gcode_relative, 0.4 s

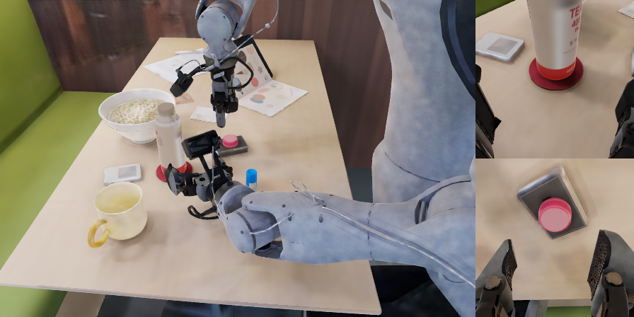R 385 -227 98, -1 1 -100, -11 -99 -1, 67. L 441 -42 84, 62 -78 -11, -78 -62 -1, 107. Camera 297 596 591, 5 -80 -60, -100 -6 0

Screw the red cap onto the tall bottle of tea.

T1 G91 G1 X-8.4 Y1.1 Z-23.1 A0.0 B0.0 C0.0 S67.1
T2 G91 G1 X25.2 Y-31.2 Z-15.3 A-0.5 B0.0 C-0.5 S108.5
